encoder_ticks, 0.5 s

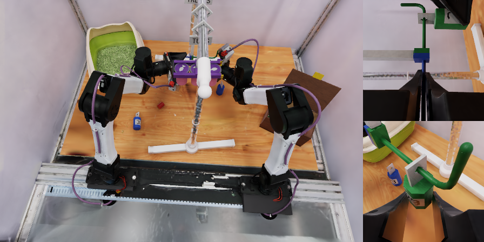R joints 19 112 58 47 -29 -2, 473 -53 155, 66 75 -10, 75 -66 -3, 32. L joints -16 112 62 47 53 94, 475 49 214, 36 -93 -3, 0 4 -100, 5. Camera -193 27 921, 46 2 -89, 6 -100 1
2265,3318,2712,2582,1716,2026,32,1865,3327,2749,2588,2650,3115,5

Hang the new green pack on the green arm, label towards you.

2276,3323,2726,2568,1737,2025,16,1865,3327,2749,2587,2650,3116,0
